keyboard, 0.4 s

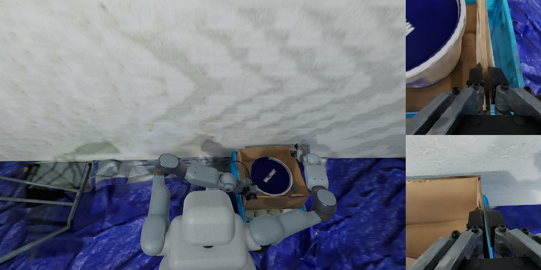R 657 1321 750, 1 76 65, 100 -3 1, 6. L 334 1276 389, 69 72 -7, 0 -10 -99, 6. Camera 1650, -1 83 56, 100 1 0

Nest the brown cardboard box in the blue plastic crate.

R> f6 w4 k1 x6 L> f1 w4 k1 x6
